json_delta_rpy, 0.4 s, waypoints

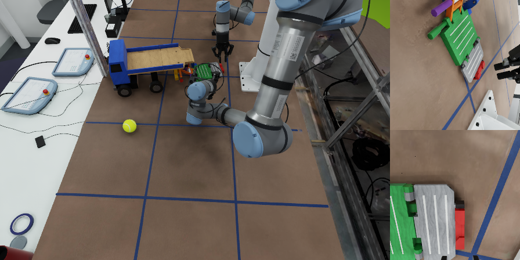R 246 -61 81, -9 33 -94, -97 -25 1, 33. L 292 185 112, -36 -75 -56, -27 -50 83, 86. Camera 379 1118 998, 2 -57 -82, -100 -3 0

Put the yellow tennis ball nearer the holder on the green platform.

{"right": {"position": {"x": 0.3, "y": -0.3, "z": 0.2}}, "left": {"position": {"x": 140.7, "y": 83.6, "z": -8.0}, "rotation": {"roll": 13.2, "pitch": -13.4, "yaw": 11.8}, "grip": 1.00}}
